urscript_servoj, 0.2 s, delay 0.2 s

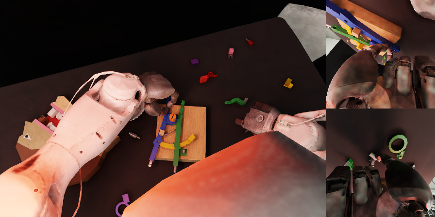R joints 82 -70 -39 113 -133 -1 -27, 309 -288 9, 12 -23 -96, -95 -30 -4, 7, tips -46 -86 191, -46 -102 194, -28 -77 96, -8 -81 89, 9 -88 81. L joints 80 -18 -13 63 -108 6 24, 452 -63 61, -19 -18 -97, 66 -75 1, 0, tips -45 90 186, -45 96 188, -29 79 95, -10 81 92, 9 87 82. Camera 186 62 801, 34 -14 -93, -37 -93 0
servoj([1.4298, -1.2175, -0.6737, 1.9717, -2.3270, -0.0205, -0.4771]) # right
rq_move(236) # right
set_thumb([-0.046, -0.086, 0.191]) # right
set_index([-0.046, -0.102, 0.194]) # right
set_middle([-0.028, -0.077, 0.096]) # right
set_ring([-0.008, -0.081, 0.089]) # right
set_little([0.009, -0.088, 0.081]) # right
servoj([1.4005, -0.3211, -0.2243, 1.0970, -1.8893, 0.1062, 0.4174]) # left
rq_move(255) # left
set_thumb([-0.045, 0.090, 0.186]) # left
set_index([-0.045, 0.096, 0.188]) # left
set_middle([-0.029, 0.079, 0.095]) # left
set_ring([-0.010, 0.081, 0.092]) # left
set_little([0.009, 0.087, 0.082]) # left

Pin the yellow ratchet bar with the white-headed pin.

servoj([1.4551, -1.2535, -0.6712, 2.0075, -2.3275, 0.0115, -0.4533]) # right
rq_move(255) # right
set_thumb([-0.046, -0.085, 0.192]) # right
